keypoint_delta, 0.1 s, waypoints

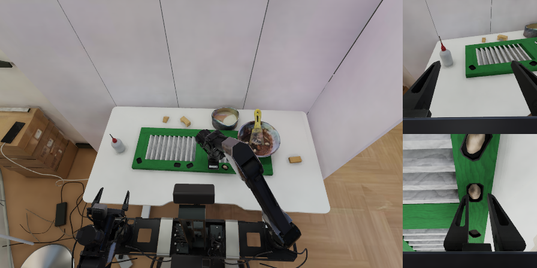R 39 1002 441, 1 100 -1, -6 -1 -100, 27. L -351 819 249, 8 5 100, 99 10 -9, 98. Camera 1054, -2 85 53, 100 2 0

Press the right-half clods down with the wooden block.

R561472472499500527496502481 L500500500500500500500500500
